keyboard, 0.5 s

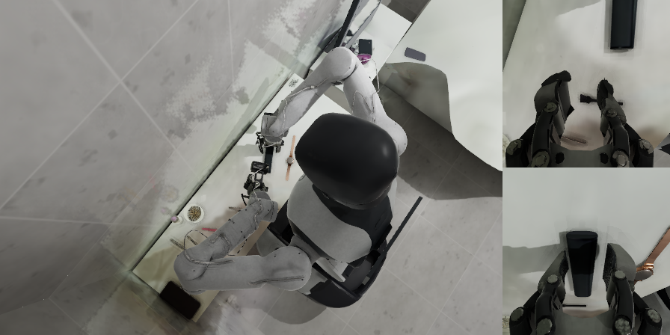R 95 1366 405, 1 100 -1, 99 -1 -10, 47. L 18 1318 237, -9 81 57, 97 21 -14, 31. Camera 1383, 0 98 22, 100 0 0

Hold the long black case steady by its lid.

L> d18 f13 w7
